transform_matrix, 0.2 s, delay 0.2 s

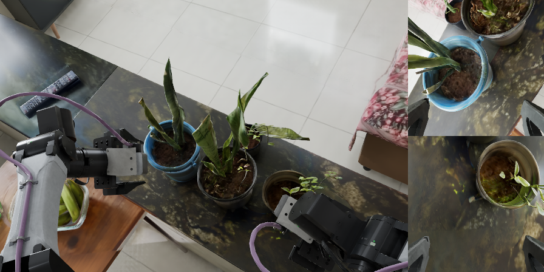R 200 -45 156, 39 30 -87, 85 -47 23, 80. L 320 306 214, 36 -54 -76, -92 -6 -39, 79. Camera -37 6 947, 49 19 -85, 8 -98 -17
right matrix: 0.339 0.854 0.394 0.200 0.831 -0.468 0.300 -0.045 0.441 0.226 -0.869 0.156; gripper: 0.080
left matrix: -0.166 -0.917 0.363 0.320 -0.841 -0.060 -0.537 0.306 0.514 -0.395 -0.761 0.214; gripper: 0.079

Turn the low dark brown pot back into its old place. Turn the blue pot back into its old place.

right matrix: 0.348 0.850 0.396 0.200 0.826 -0.478 0.298 -0.049 0.442 0.223 -0.869 0.158
left matrix: -0.116 -0.934 0.338 0.314 -0.878 -0.062 -0.475 0.319 0.465 -0.352 -0.813 0.207; gripper: 0.080
